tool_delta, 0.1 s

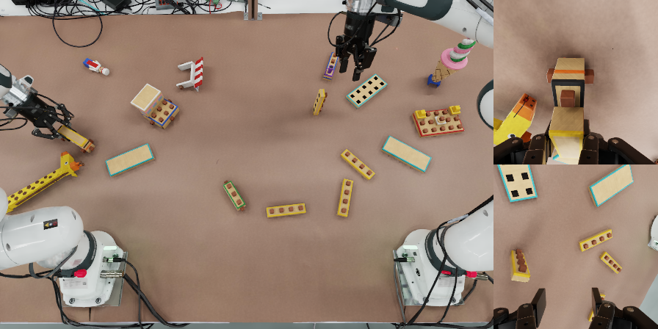R 295 781 580, 0 87 -50, 45 -44 -78, 56. L -632 975 482, 43 87 -25, 49 1 87, 32. Camera 1038, -1 94 35, 100 1 0

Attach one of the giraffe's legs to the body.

R503492500506470498499 L500500500500500500468
